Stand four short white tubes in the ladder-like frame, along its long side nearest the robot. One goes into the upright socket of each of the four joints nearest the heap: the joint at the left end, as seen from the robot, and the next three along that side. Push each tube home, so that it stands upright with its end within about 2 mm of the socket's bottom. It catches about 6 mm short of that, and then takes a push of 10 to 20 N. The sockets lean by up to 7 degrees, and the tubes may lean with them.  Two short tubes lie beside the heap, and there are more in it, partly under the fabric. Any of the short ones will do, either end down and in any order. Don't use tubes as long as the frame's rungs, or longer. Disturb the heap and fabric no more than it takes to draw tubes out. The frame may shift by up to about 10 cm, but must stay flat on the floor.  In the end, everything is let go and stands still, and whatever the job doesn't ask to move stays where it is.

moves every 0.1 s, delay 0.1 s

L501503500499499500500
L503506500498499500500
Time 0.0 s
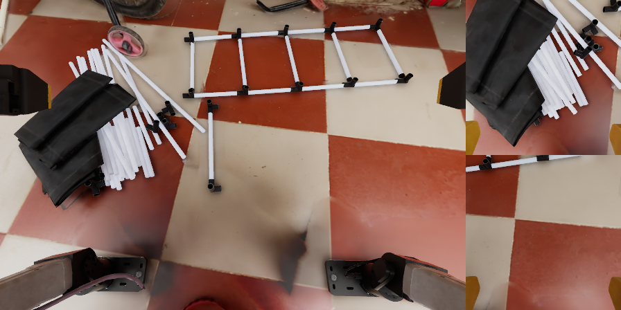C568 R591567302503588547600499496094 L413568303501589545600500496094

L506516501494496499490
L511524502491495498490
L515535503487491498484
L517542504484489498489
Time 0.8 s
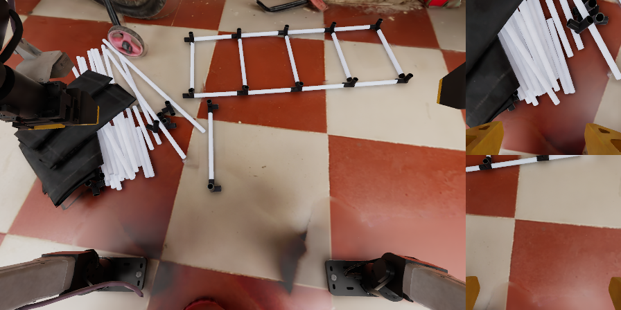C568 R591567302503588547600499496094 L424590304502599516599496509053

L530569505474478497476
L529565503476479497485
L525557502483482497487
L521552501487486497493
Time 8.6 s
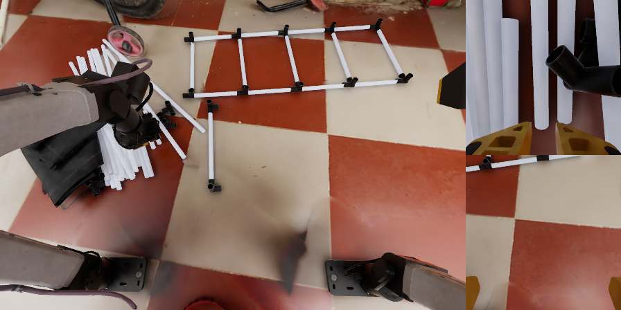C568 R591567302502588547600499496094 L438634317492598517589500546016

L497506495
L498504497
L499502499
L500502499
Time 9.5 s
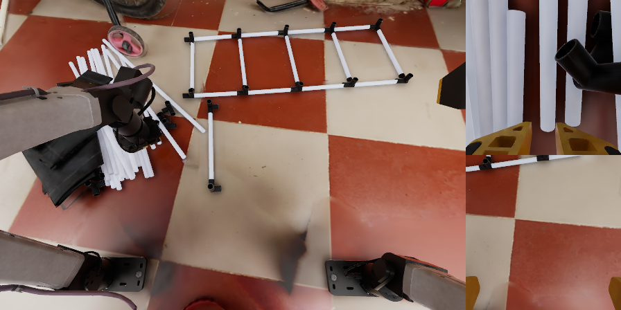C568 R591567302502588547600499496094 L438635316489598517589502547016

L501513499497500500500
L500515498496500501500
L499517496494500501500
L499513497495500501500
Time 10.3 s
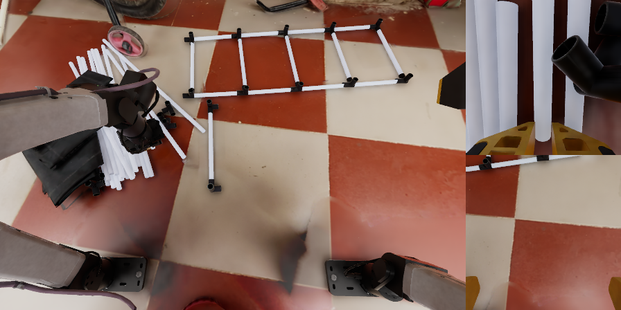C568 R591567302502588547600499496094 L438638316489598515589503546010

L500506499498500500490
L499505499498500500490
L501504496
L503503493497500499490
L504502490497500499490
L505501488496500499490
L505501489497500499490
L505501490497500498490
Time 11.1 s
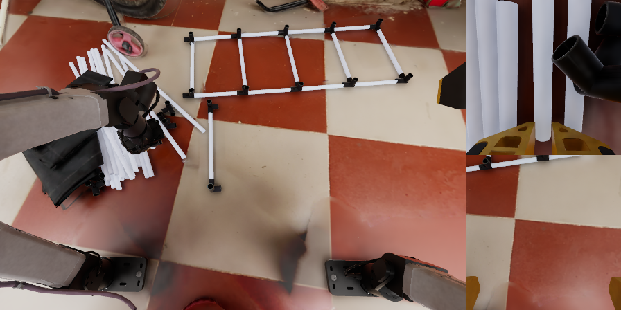C568 R591567302502588547600499496094 L438638316488598515588504547010

L505501490497500498490
L505501490497501498490
L505501491497501498490
L505501490497501498490
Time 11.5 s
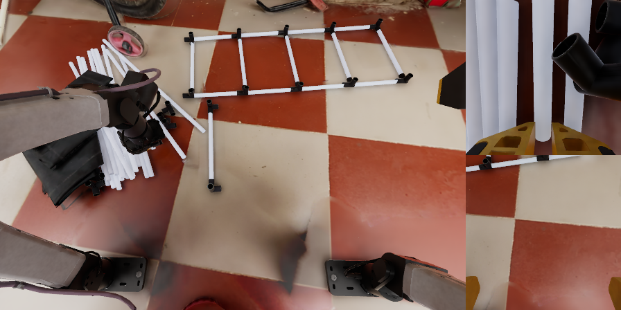C568 R591567302502588547600499496094 L438638316488598515588504547010

L504501491497501498490
L503501492497501498490
L503500493
L502501495
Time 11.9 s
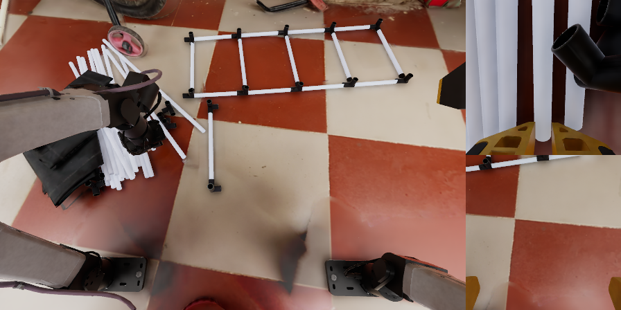C568 R591567302502588547600499496094 L439638315488598513588504547010

L502501496
L501500498
L501500498
hold
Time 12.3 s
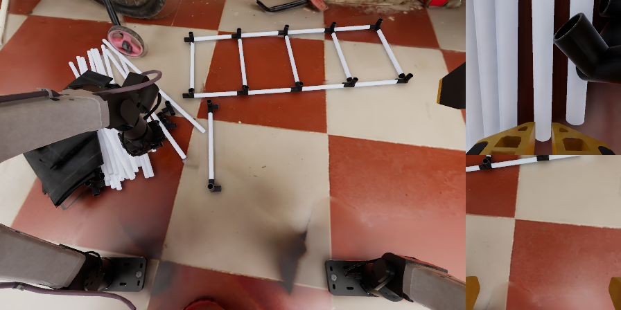C568 R591567302502588547600499496094 L439638314489599513588504547010

hold
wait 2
L500500501500500500514
L500500501500500500505
hold
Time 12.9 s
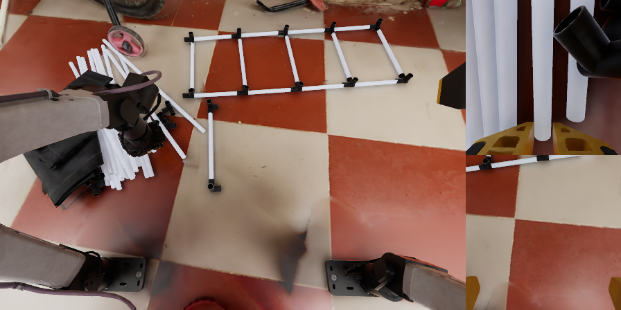C568 R591567302502588547600499496094 L440639312490599510589504546015

L499497509504500502500
L498496509504499502500
L497497508503499503500
L497497508503499503500
L497498508503500502500
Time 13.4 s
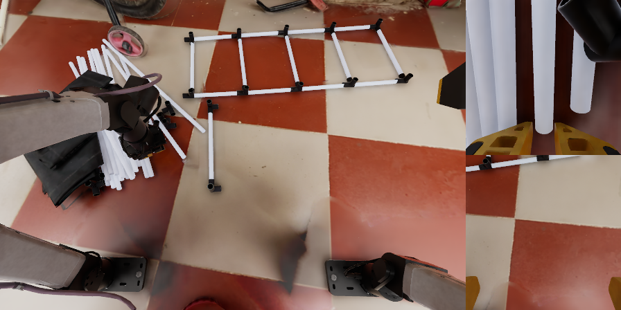C568 R591567302502588547600499496094 L440639311491599509589504546015

L498500507
L499502505501500501500
L499504503
L499504502
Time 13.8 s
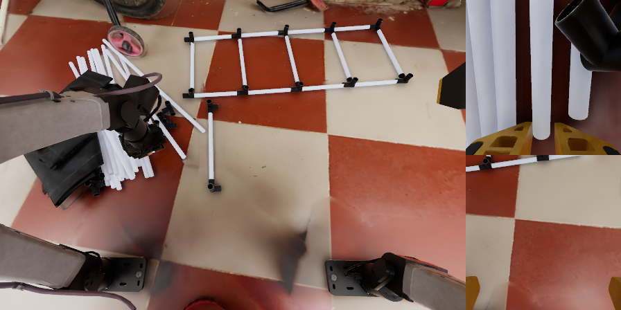C568 R591567302502588547600499496094 L440640312490599510589504546015

L499502503
L499501502500499501485
L499500502500499501485
L499500502500499501489
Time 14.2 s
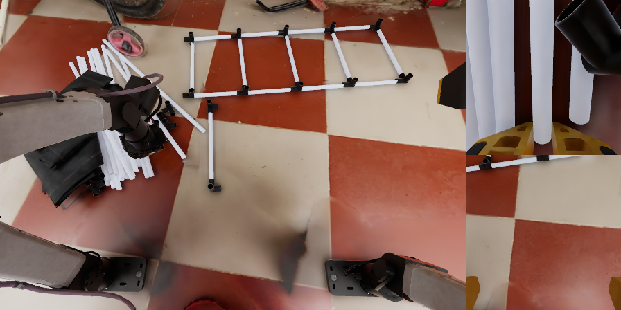C568 R591567302502588547600499496094 L440640312490599510589504546011

L499500502500500501489
L499500502500500501489
L501499499
L502497495499500500490
L504495492
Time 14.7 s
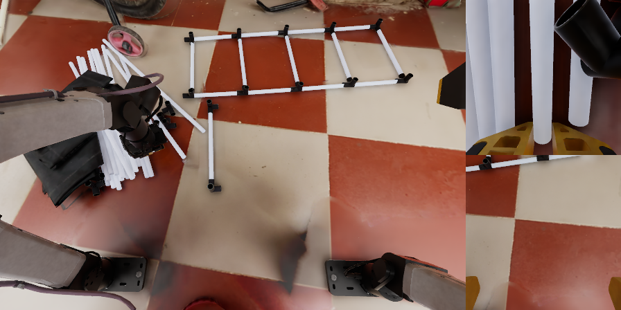C568 R591567302502588547600499496094 L440640313489599510589505546011

L505494491499499499490
L504494493
L503494495
L502494496
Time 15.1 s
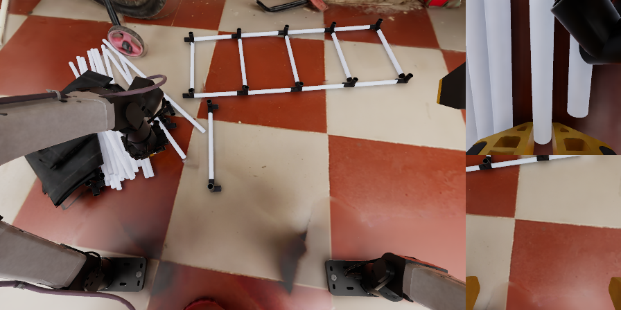C568 R591567302502588547600499496094 L440640311488599509588506546011

L502494496
L502494496
L502494496
L502494497
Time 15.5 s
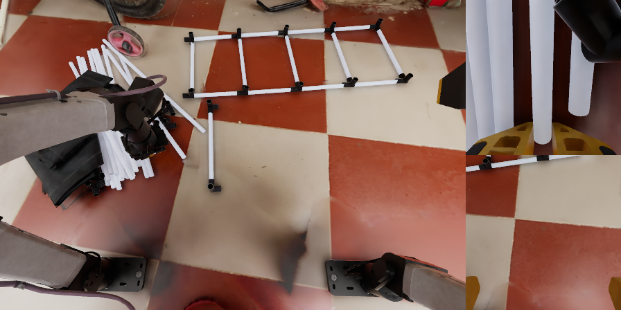C568 R591567302502588547600499496094 L440640311488599509588506547011

L502495498
L501498498
L501501497
L500502497
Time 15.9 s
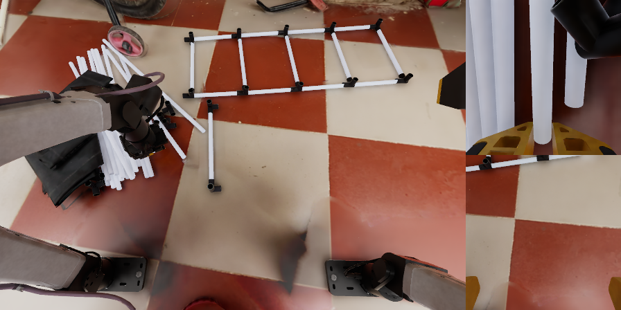C568 R591567302502588547600499496094 L441638311490599510588504547011

L500502498
hold
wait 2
R496500502500499501500 L501499496499500499490
R492500504 L503498493
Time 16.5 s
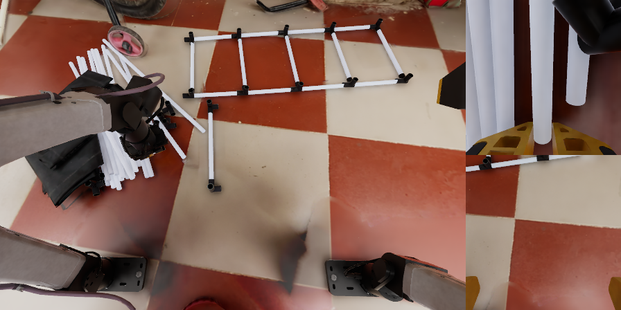C568 R591567302502588547600499496094 L441639310490599509588504547011

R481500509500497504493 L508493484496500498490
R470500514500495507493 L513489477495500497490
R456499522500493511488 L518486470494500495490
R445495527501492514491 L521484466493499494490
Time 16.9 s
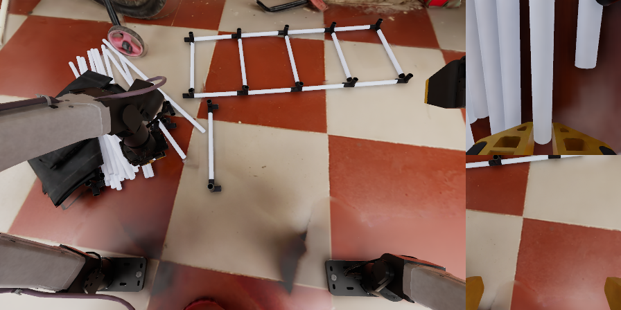C568 R585569304497589545600502502085 L443636303491600503589506545011

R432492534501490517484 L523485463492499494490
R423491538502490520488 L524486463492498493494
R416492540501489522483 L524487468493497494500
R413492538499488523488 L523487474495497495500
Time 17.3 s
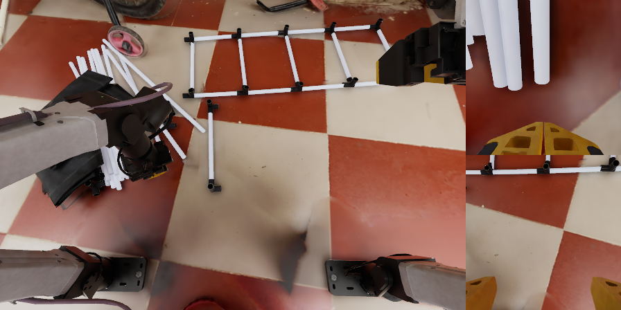C568 R564569315479588542597516516065 L450631291496600494590506544000

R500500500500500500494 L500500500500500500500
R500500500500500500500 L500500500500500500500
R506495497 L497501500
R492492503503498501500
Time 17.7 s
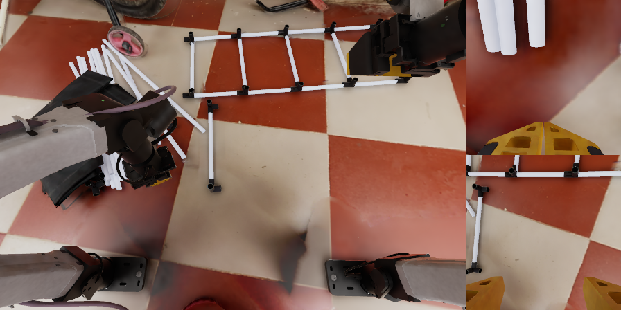C568 R555572319471588538595523519057 L453629287498600492590505544000

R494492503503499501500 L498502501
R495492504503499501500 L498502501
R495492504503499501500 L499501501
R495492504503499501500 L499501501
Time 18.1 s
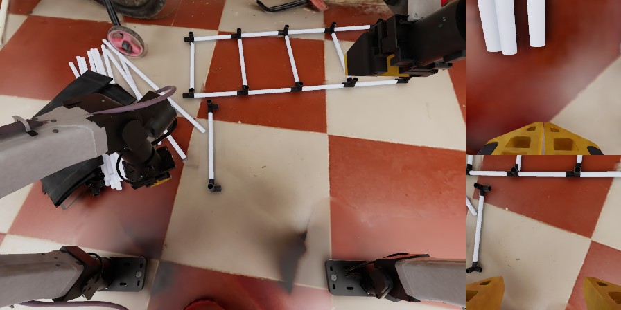C568 R554572319471588538595523520057 L453629286498600491590505544000

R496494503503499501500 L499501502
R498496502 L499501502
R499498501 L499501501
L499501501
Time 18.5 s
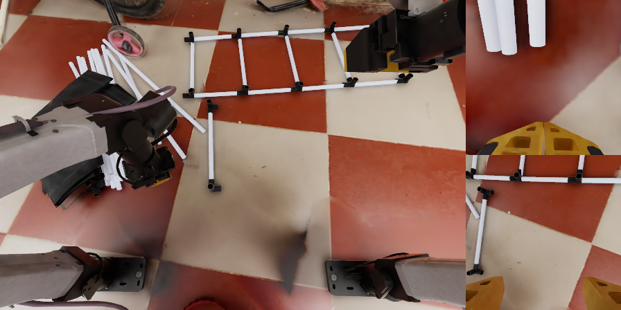C568 R554570320470587540595523521057 L453629286498600491590505544000

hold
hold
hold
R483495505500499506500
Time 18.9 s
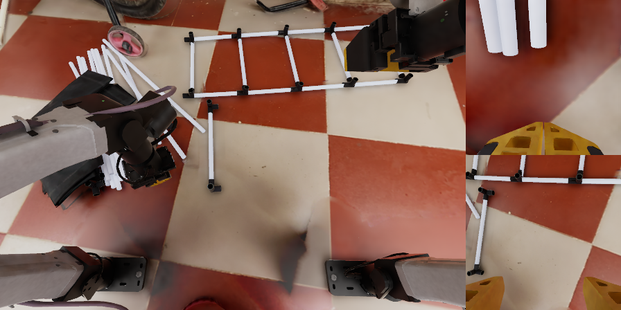C568 R553570320470587540595523521057 L453629287498600492590506544000

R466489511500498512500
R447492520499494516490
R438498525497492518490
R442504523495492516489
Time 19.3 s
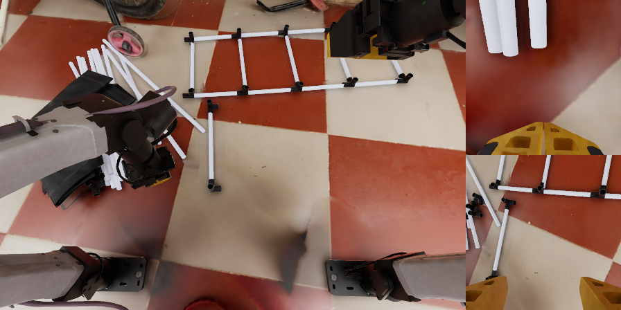C568 R542567326459582540591532528049 L453629287498600492590506544000

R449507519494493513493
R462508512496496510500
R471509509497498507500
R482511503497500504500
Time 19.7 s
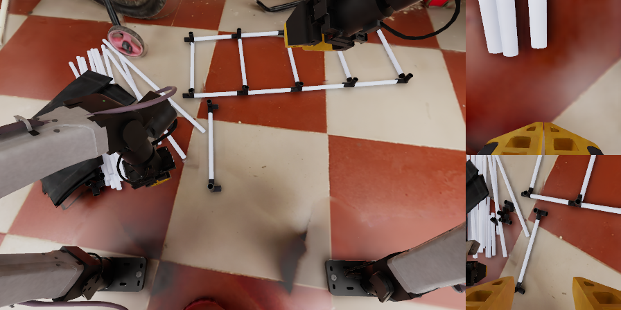C568 R525569333446577534583543535041 L453629287497600491590506544000

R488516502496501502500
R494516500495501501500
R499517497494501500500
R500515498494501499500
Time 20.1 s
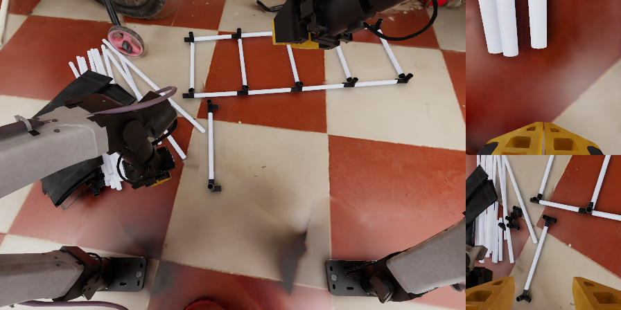C568 R521569334443574535581545537041 L453629286497600491590506544000

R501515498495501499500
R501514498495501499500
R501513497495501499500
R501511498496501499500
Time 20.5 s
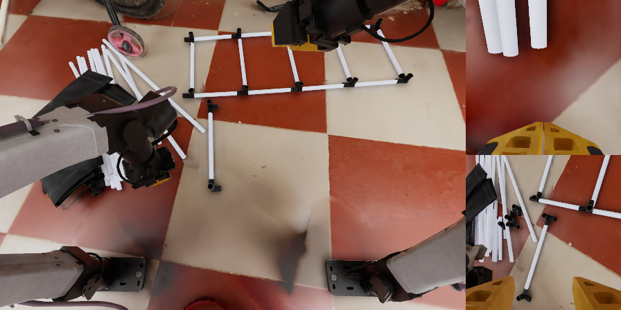C568 R521570334443575534581546536041 L453629286497600491590506544000

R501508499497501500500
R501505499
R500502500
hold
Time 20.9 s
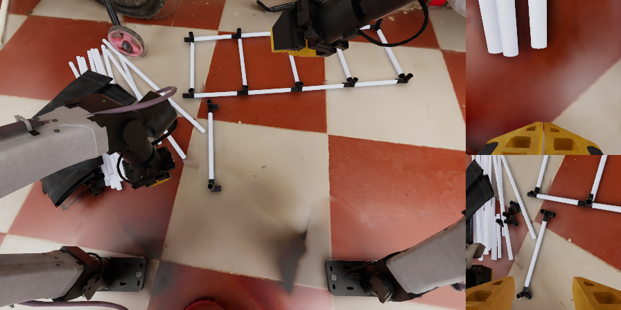C568 R521573334443576532582547534041 L453629286497600491590506544000

hold
L499501503502500500514
L497501506503500501506
L492504511508500503505
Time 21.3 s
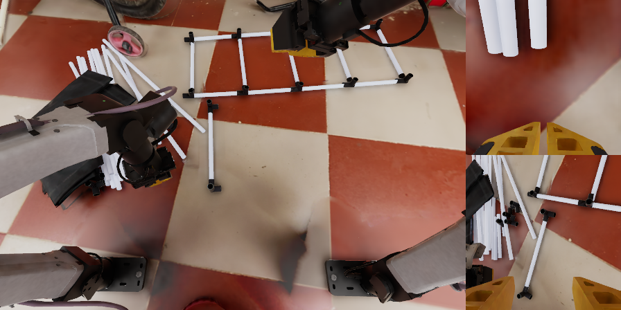C568 R521573334443576532582547534041 L453629287497600492590506544005

L488506517512500504500
L482508520515500506513
L478506522517500507510
L480505518514500506507
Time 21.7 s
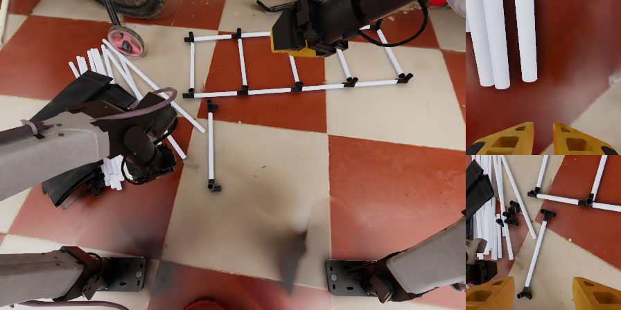C568 R521573334443576532582547534041 L451633293495600505590502544015

L482504513510500505500
L487505508506500504500
L489506505504500503500
L492504502
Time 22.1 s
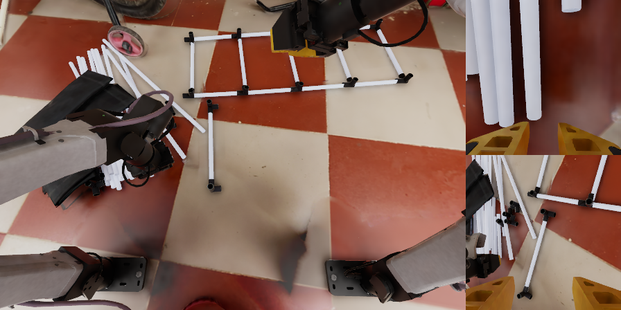C568 R521573334443576532582547534041 L448635298491598516590501543020

L493503499
L494502499
L495502499
L495502499
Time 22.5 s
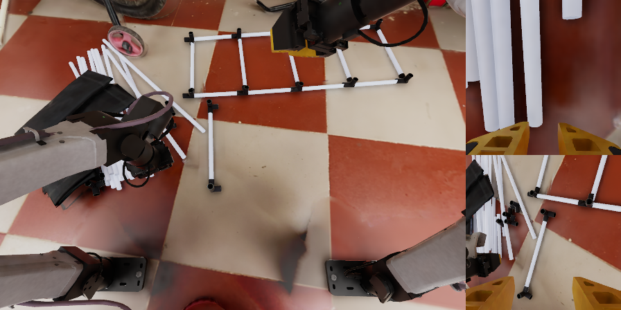C568 R521573334443576532582547534041 L447635299491598517590501543020

L495502498
L496501498
L498500500
hold
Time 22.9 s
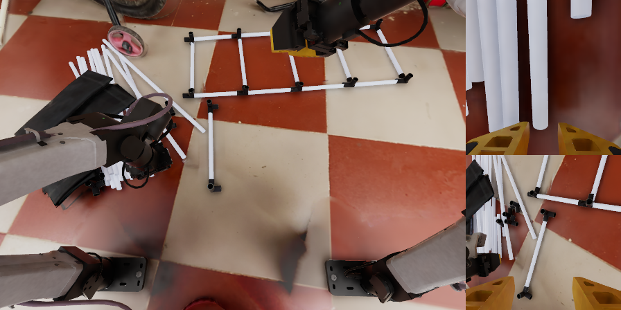C568 R521573334443576532582547534041 L446636298490598516590502543020

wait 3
L500501501
L499504503499499500500
L499508503
L500513503
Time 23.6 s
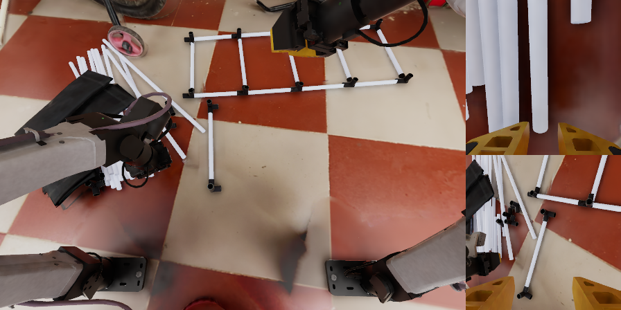C568 R521573334443576532582547534041 L446636299490598517590502544020

L501514502497500501500
L500514498496500501500
L500511497496500501500
L501510497496500500500
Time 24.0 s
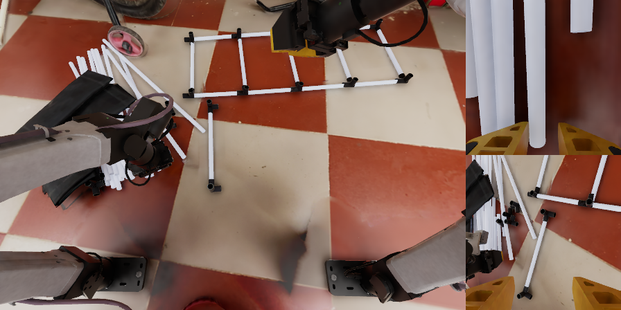C568 R521573334443576532582547534041 L445639300489598517590503544020

L502506497497500500480
L502505498498500500480
L502504498498500500489
L502504498498500500489
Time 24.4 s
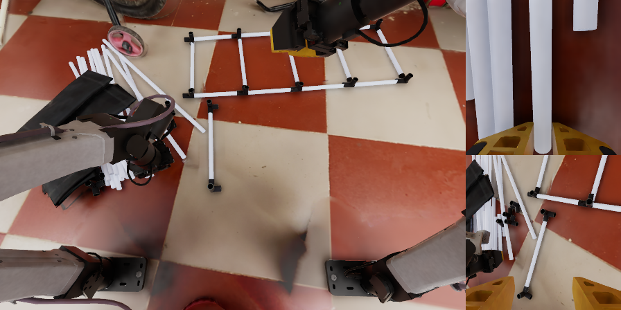C568 R521573334443576532582547534041 L445640300488598516590503544011

L502504498498500500489
L503503495497500499490
L504501492497500499490
L506499490497500499490
L507497488497500498490
L507497489497500498490
L507498491497500498490
L506498493
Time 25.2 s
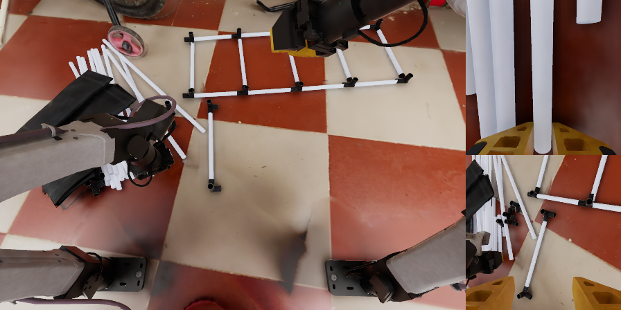C568 R521573334443576532582547534041 L445640299487598515590505544011

L506497494
L506497494
L506498494
L506498497
L505497498
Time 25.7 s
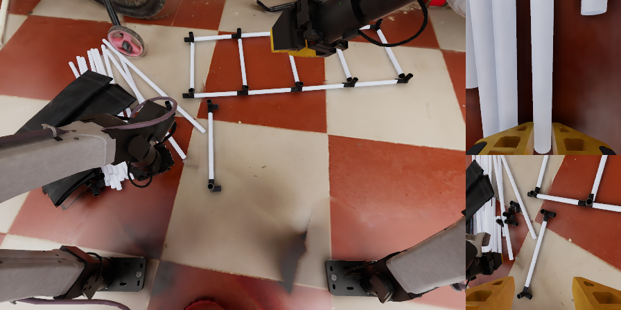C568 R521573334443576532582547534041 L446640298487598514589506544011

L504497499
L504498500
L503498501
L502498501
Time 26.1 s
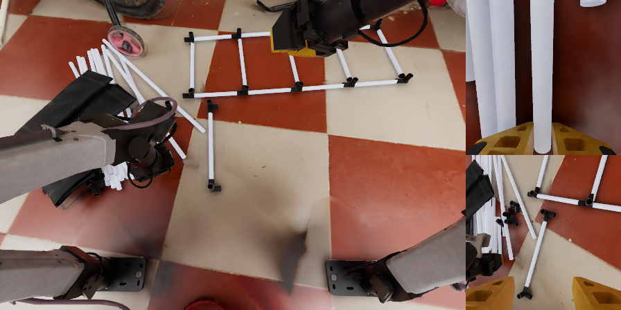C568 R521573334443576532582547534041 L446639297488599513589505545011

L501498502
L500499502
L499499502
L499499502
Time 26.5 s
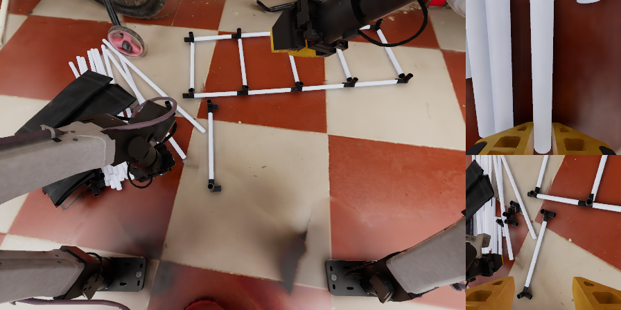C568 R521573334443576532582547534041 L447639297490599512589504545011

L499499502
L499499502
L499499502
L499499502
hold
L501497498
L503495494499500499490
L507490486495500498490
L511486479493499496490
L517480477491499494490
L521476476491498492490
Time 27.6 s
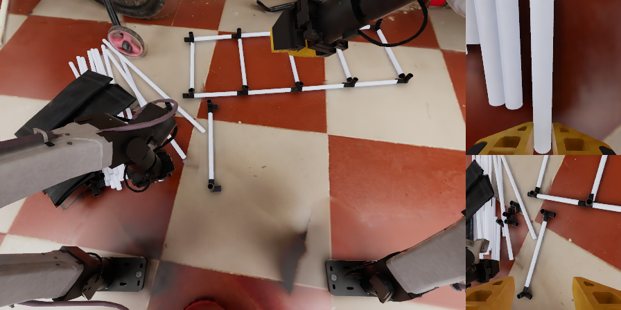C568 R521573334443576532582547534041 L448637292490599506590506543011

L528474489497497494490
L533474501503497497490
L539475513511500499490
L540477519516503500490
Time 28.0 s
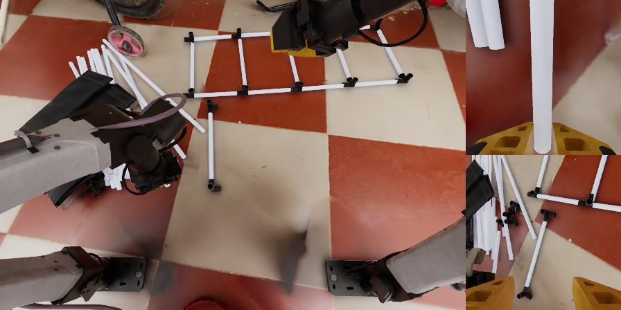C568 R521573334443576532582547534041 L458627286496600501592503540011

L535484524522511499490
L531490528526517499490
L526493529529522499490
L520496524529526500490
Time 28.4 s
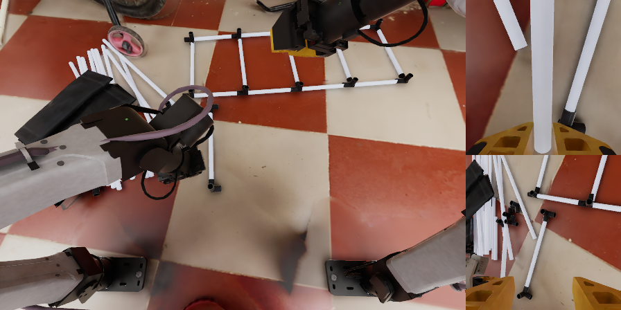C568 R521573334443576532582547534041 L472622292505598521595489528011

L517500521529528502490
L517501521529529504490
L518502520530529504490
L519503519530530505490
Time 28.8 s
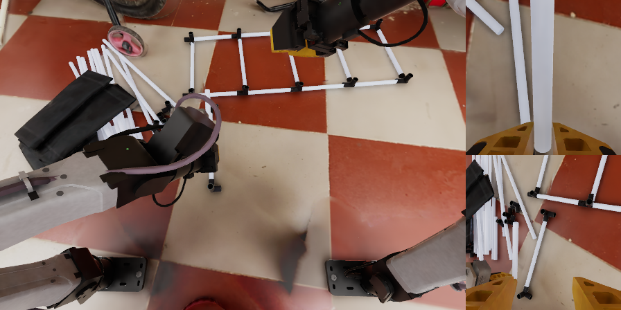C568 R521573334443576532582547534041 L486618303528581552596473490011

L519504517529530505490
L522506516529531505490
L523513514526531506490
L520521512524529508490
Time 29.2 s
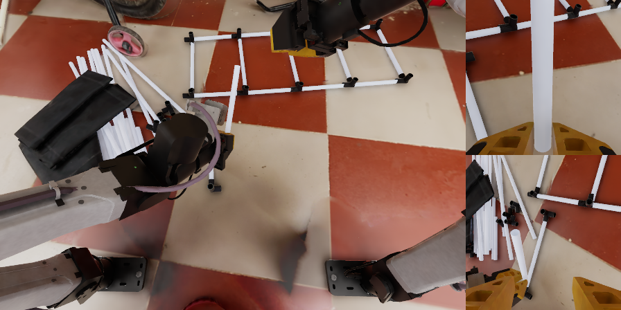C568 R521573334443576532582547534041 L497612311551553568585478453011

L516523509519526508490
L514521506516523507490
L509519503511517506490
L506518500507513505490
